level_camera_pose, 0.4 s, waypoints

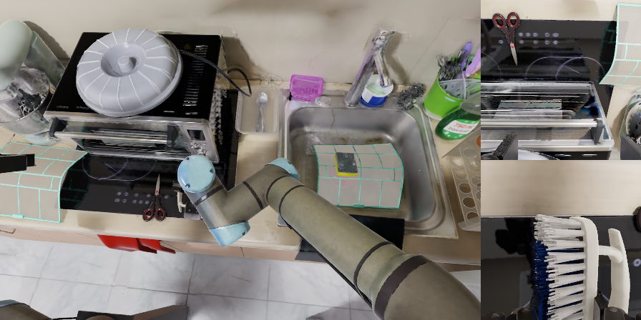R -166 805 264, -19 96 19, -97 -21 8, 44. L -467 465 226, 2 88 48, -100 -2 8, 87. Camera 1038, -4 91 42, 100 4 0
R459701316481596519403479508044 L383616306502588548400498508087

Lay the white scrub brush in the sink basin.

R495690321481596519403479508003
